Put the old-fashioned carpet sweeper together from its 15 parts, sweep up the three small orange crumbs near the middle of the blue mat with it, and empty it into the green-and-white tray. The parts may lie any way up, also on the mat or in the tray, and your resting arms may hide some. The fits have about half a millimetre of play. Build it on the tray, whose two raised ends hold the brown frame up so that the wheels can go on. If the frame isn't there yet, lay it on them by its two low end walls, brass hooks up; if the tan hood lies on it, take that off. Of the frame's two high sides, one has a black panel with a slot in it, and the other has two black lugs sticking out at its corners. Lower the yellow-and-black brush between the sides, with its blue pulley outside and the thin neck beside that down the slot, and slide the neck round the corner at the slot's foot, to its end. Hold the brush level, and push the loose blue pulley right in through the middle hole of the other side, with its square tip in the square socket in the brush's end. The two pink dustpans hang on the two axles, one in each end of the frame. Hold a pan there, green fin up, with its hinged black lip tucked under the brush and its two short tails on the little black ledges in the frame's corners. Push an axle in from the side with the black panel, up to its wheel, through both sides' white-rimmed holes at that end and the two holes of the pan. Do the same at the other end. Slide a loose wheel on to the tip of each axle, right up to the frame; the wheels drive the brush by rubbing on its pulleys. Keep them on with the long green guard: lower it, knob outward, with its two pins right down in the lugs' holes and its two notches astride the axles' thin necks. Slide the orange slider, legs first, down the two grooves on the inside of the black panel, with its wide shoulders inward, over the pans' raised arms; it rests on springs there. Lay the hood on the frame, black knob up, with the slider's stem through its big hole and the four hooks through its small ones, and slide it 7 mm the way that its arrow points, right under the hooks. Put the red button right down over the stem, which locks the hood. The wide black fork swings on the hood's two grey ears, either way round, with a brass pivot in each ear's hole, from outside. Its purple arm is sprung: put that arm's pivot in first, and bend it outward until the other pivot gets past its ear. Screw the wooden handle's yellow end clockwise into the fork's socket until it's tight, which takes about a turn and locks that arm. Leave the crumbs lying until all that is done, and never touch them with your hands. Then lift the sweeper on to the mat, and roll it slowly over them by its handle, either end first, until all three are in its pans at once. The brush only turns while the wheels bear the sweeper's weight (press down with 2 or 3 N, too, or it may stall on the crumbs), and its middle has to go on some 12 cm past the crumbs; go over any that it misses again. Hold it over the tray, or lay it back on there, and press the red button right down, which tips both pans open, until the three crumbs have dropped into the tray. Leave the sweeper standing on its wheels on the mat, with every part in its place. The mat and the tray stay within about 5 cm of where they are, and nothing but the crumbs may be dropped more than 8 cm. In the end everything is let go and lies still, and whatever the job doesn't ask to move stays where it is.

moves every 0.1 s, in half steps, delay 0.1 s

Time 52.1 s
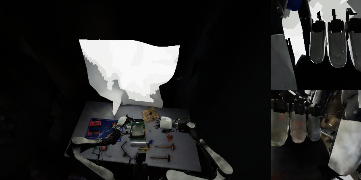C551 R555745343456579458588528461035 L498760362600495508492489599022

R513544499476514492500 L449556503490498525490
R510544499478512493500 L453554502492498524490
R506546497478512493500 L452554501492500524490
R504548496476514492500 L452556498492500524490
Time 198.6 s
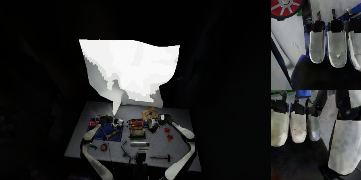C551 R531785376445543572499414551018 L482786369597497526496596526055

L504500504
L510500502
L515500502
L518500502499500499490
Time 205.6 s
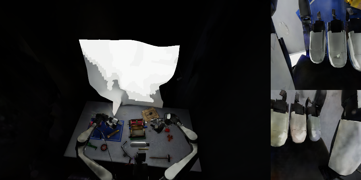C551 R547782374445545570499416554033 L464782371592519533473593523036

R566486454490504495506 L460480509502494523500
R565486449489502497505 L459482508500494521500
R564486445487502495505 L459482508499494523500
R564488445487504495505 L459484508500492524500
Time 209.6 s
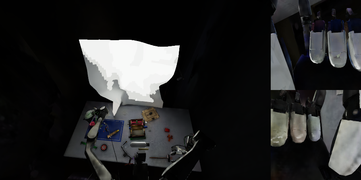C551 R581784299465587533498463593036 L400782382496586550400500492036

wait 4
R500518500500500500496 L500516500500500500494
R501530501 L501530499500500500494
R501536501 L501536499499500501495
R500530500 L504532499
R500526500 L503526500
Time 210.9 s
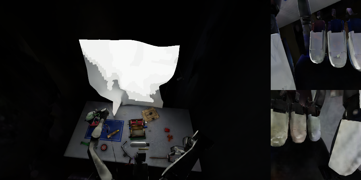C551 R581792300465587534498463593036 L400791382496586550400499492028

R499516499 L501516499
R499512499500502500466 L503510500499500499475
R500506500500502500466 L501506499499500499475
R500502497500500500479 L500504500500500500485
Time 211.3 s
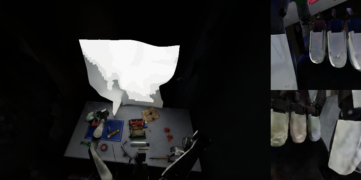C551 R581794300465587535498463593020 L400792383495586550400499492014

R500502497500500500487 L501502499500500500493
R501502499499500499487 L501502499500500500493
R501502499499500499487 L500502497500500500493
hold
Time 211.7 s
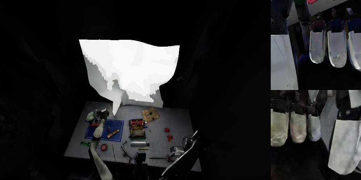C551 R581794300466587535499463593017 L400792383495586550400499492011

hold
hold
hold
R499460501 L499460501500502500493
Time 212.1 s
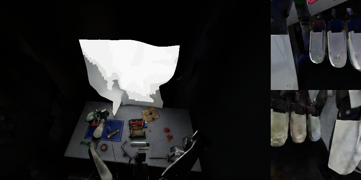C551 R581794300466587535499463593017 L400792383495586551400499492011

R497420503501500501490 L497418503
R497426532511496506490 L498422518501512499493
R501458564521494505490 L490448531507520499493
R500482581525494504490 L497474532507522499493
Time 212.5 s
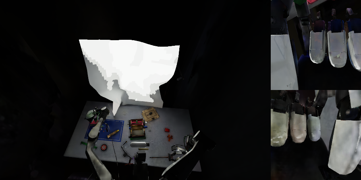C551 R581784304463585538497458591017 L400782385499587550400499500011

R497492583525494507490 L504482531506524497493
R495496583525494510490 L506486533506524497493
R496500585527494508490 L508488533504526499493
R496500582525494507490 L506486530506524500493
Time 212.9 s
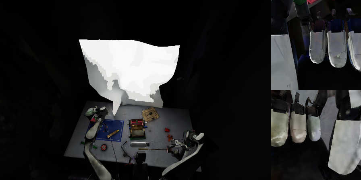C551 R580784318459577548495445583017 L402782389508586551401500515011

R496500582525494507490 L506484530506524500493
R496498582525494507490 L507484529504524499493
R497498554515496505490 L503486519504514499493
R497498554517498506490 L505486520504514499493
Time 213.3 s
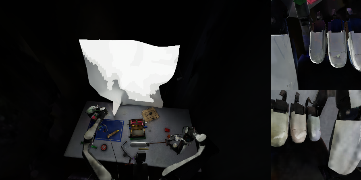C551 R580784332454567558494433574017 L403780393516585550405500530011

R498498564520494507490 L506486522503520500493
R498498581525494507490 L511484527506524500493
R497496557515498505490 L509488519506514500493
R499498555515498505490 L509488516503514500493
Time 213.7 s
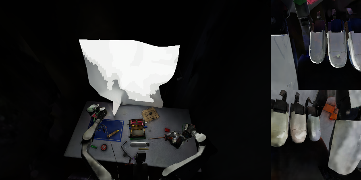C551 R579785343449558563494424564017 L405779397522585549409499542011

R497498562520496507490 L510486517503520500493
R496498579524496508490 L513484523506524500493
R499498555515498505490 L509486516503516500493
R492498542511498503490 L513484518503520500493
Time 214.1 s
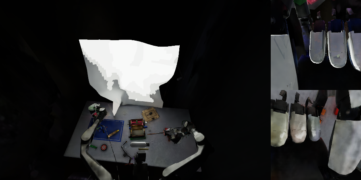C551 R579785354445548568495416555017 L407778399527584546415499553011

R484498536511496503490 L522482524506528500493
R486496526508496503490 L529478525506536500493
R492496512 L531478523504538502493
R500496503 L533478519504536502493
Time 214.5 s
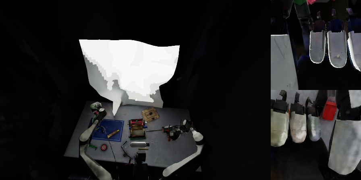C551 R576785360443543570495413550017 L412776403536584539429497571011

R501494501 L535478517506536503493
R501494501 L536478513506536503493
R500496500 L538478512504538502493
L539478508504536502493
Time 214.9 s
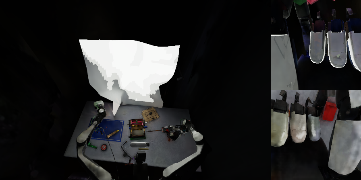C551 R576785360443543569495413550017 L419774404542585532447495584011

L538476506507536502493
L541478501506536503493
L541480498504538504493
L541480495504536502493
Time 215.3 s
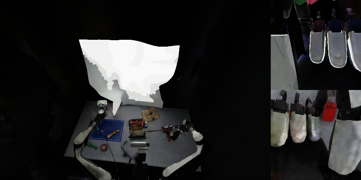C551 R576785360442543569495413550017 L426772405547585522469492595011

L544478492504536502493
L543478488506536503493
L545478487506536503493
L543480482504536504493
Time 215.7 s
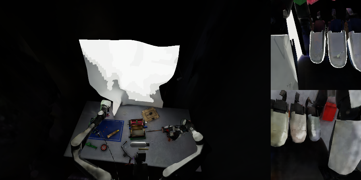C551 R576785360442543569495413550017 L435770402548587511494490599011

L545480478503536503493
L546480477504536502493
L549478474506536497493
L548478473506536500493
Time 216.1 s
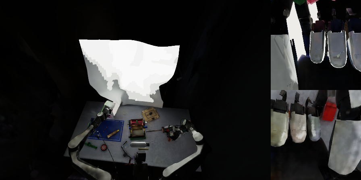C551 R576785360442543569495413550017 L445767397547588500522488597011

L545478470507536502493
L543478467507536505493
L541478465507536505493
L540476464510536505493
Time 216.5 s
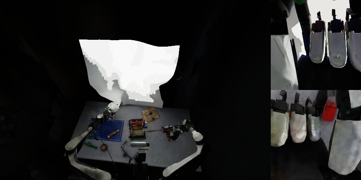C551 R576785360442543569495413550017 L453765391545589493543486589011

L541474462510536502493
L545476457507536499493
L543476455508536500493
L541478452508536500493
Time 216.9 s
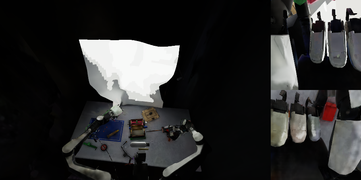C551 R576785360442543569495413550017 L461763383540591486563483576011

L539478448508536500493
L537478445508536500493
L535478444508536500493
L535480441508536500493
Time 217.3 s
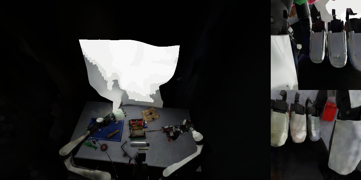C551 R576785360442543569495413550017 L469760371534592480582481554011

L534480439508536500493
L531482436508536500493
L529482433508538500493
L526482436507534499493
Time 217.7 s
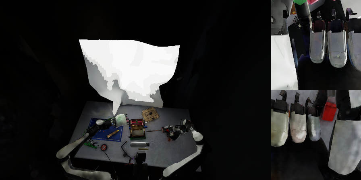C551 R576785360442543569495413550017 L475758360529593477592480535011

L520484444507528499493
L515486457506522500493
L507490475503512500493
L505490482504510499493
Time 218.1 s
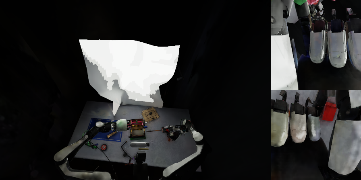C551 R576785360442543569495413550017 L479756350524594475597480516011

L505490482504510499493
L505492479503512500493
L506492483503510500493
L505492487504508499493
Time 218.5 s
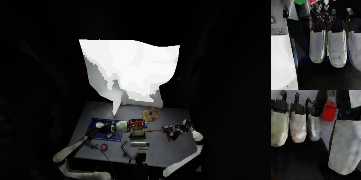C551 R576785360442543569495413550017 L479756345522594475597480510011

L505490487503506497493
L505492487501506499493
L505494487503508500493
L503494492503506500493
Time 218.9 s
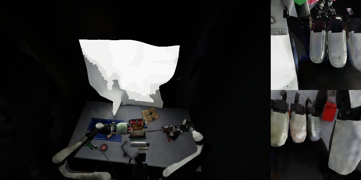C551 R576785360442543569495413550017 L481755342521594474598479504011

L501494499
L500492503
L500494506
L500494506
L501494504
L500496503
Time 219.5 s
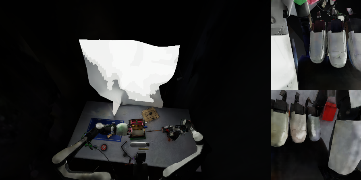C551 R576785360442543569495413550017 L481755342520595475598480503011

hold
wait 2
R494498500501504501490
R489496499500506503490
R487496498500506503490
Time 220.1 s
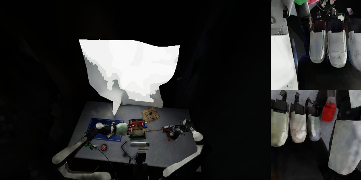C551 R576785360444542571497413549017 L481755342520595475598479503011

R486500496
R486500496
R492500497
R496500498
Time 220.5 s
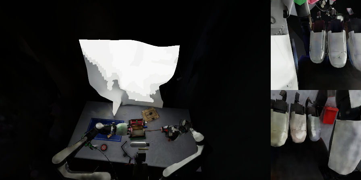C551 R573785359444542571498413550017 L481755342521595475598479503011

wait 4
R497502500
R494506497
R496506496
R496506496
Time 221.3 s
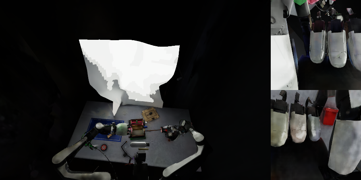C551 R573785359444542572498413549017 L481755342521595475598479503011

R497504497
hold
hold
hold
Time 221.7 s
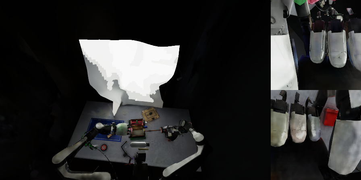C551 R573785359444542572498413549017 L481755342521595475598479503011

hold
R500500500 L527484506492498500493
R499498501 L552468510482498501493
R497496503 L567458520487500498493
R494496503 L580472519487502498493
R493498501 L584490518484502501493
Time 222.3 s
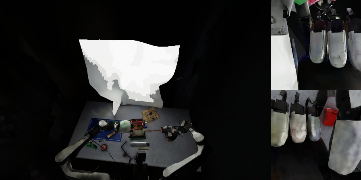C551 R573785359444542572497413549017 L489750343521590462598481509011

R492498500 L581500515484502501493
R493498501 L573512512486502499493
R496498501 L558524507487502501493
L545528505487502501493
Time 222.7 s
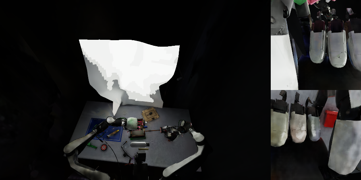C551 R571785359444542572498413550017 L501751346521586453598482511011

L535528503489502502493
L528522501491500502493
L524518503493500501493
L516512499
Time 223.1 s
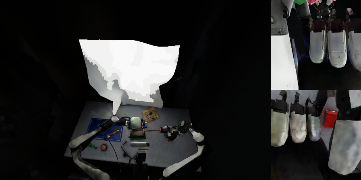C551 R571785359444542572498413550017 L506755347520583448598484512011

L510514499
L507516499
L507518499
L507518499
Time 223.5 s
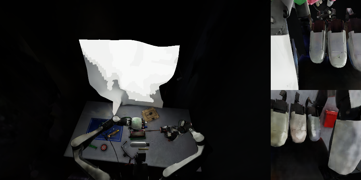C551 R571785359444542572498413550017 L508757347520582447598484512011

L507516499
L504512499
L503506500
L503504500
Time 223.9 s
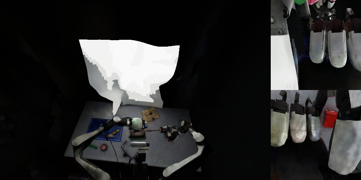C551 R571785359444542572498413550017 L508759347520582447598484512011

L501502499
L503502497
L501502499
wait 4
L503510500
L504520502
L501528501
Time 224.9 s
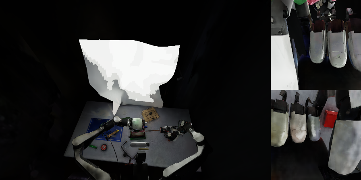C551 R571785359444542572498413550017 L509760347520582447598484512011

L500532500
L493522498
L486512496
L494504500500500506493
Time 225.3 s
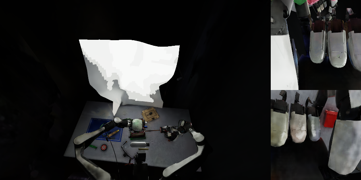C551 R571785359444542572498413550017 L509765347520582447598484512011

L503504500499500511493
L507504505501500516493
L508504506501500516493
L507502507502500514493
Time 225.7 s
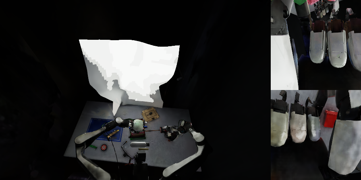C551 R571785359444542572498413550017 L509766346513582445599492512011

L507502507502500514493
L507508505502502509493
L507514505
L501520504
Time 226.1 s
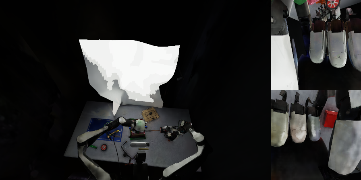C551 R571785359444542572498413550017 L510768347506583445599500512011

L501524504
L501524507
L501524510
L501524510
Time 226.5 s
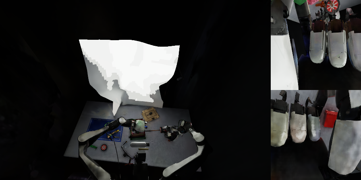C551 R571785359444542571498413550017 L510772348506584445599500512011

L500524508
L500516506
L501514501
L501514501
